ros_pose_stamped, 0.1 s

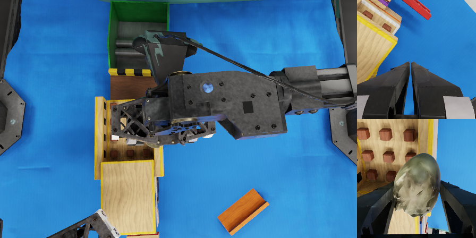R -52 42 200, 1 20 -98, 6 -98 -20, 40. L -238 150 220, 0 1 -100, -65 76 1, 0. Camera -134 11 681, 21 -2 -98, 1 -100 2
right_pose: {position: {x: -0.0516, y: 0.0420, z: 0.2000}, orientation: {x: -0.995, y: -0.032, z: -0.009, w: 0.098}}
right_gripper: {position: 0.0401}
left_pose: {position: {x: -0.2383, y: 0.1501, z: 0.2201}, orientation: {x: -0.346, y: 0.938, z: 0.006, w: 0.000}}
left_gripper: {position: 0.0000}

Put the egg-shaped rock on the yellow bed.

right_pose: {position: {x: -0.0552, y: 0.0753, z: 0.2031}, orientation: {x: -0.994, y: -0.035, z: -0.012, w: 0.106}}
right_gripper: {position: 0.0291}
left_pose: {position: {x: -0.2395, y: 0.1523, z: 0.2169}, orientation: {x: -0.342, y: 0.940, z: 0.006, w: 0.009}}
